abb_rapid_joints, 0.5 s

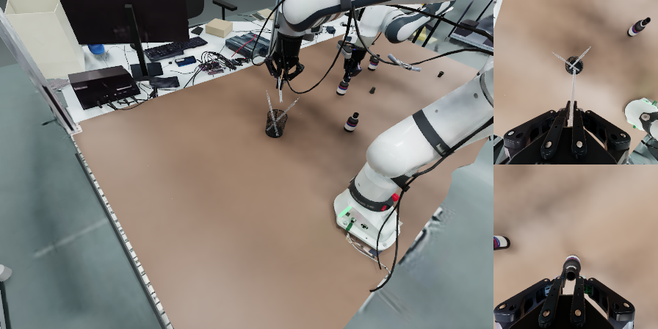R joints 30 36 18 -94 -14 127 -7, 473 -34 120, 0 -1 -100, 88 -48 0, 23. L joints -4 -22 6 -139 3 117 63, 425 553 304, 0 0 -100, -89 -46 0, 9. Camera -57 1143 755, 46 -46 -76, -63 -77 8
T_ROB_R: MoveAbsJ [30.5,35.8,18.4,-94.0,-13.8,127.2,-6.7], vmax, fine, tool0;
T_ROB_R: g_MoveTo 22.6;
T_ROB_L: MoveAbsJ [-4.0,-22.3,6.2,-139.2,3.0,117.2,63.3], vmax, fine, tool0;
T_ROB_L: g_MoveTo 8.8;

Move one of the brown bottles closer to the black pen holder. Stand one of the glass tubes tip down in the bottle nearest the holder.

T_ROB_R: MoveAbsJ [30.7,37.0,18.1,-94.0,-14.1,128.5,-6.4], vmax, fine, tool0;
T_ROB_R: g_MoveTo 0.0;
T_ROB_L: MoveAbsJ [-4.1,-22.7,6.1,-138.6,3.0,116.0,63.5], vmax, fine, tool0;
T_ROB_L: g_MoveTo 0.0;
